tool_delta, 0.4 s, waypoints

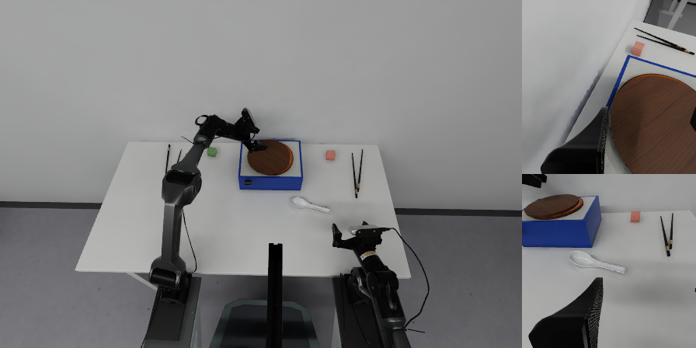R 292 856 358, -13 42 90, 99 7 11, 100. L -8 819 715, 78 58 22, 31 -6 -95, 91. Camera 988, -1 83 55, 100 1 0

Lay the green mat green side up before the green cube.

L480497545501500500499
